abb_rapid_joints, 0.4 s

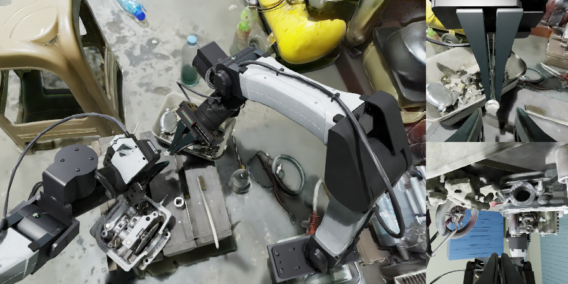R joints 25 112 83 -61 -57 88, 267 -31 125, -36 75 -55, -90 -44 -1, 4. L joints -43 78 33 18 20 10, 246 4 140, 38 -83 -42, -91 -42 1, 26. Camera 57 -2 716, 33 -18 -93, -21 -97 11
T_ROB_R: MoveAbsJ [25.0,112.4,82.8,-61.2,-56.5,88.5], vmax, fine, tool0;
T_ROB_R: g_MoveTo 4.2;
T_ROB_L: MoveAbsJ [-42.6,78.1,33.1,18.5,20.5,9.5], vmax, fine, tool0;
T_ROB_L: g_MoveTo 25.8;

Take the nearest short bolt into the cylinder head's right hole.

T_ROB_R: MoveAbsJ [24.7,110.5,81.5,-60.9,-57.9,89.8], vmax, fine, tool0;
T_ROB_R: g_MoveTo 0.0;
T_ROB_L: MoveAbsJ [-43.4,78.9,33.0,21.0,19.9,8.4], vmax, fine, tool0;
T_ROB_L: g_MoveTo 25.5;
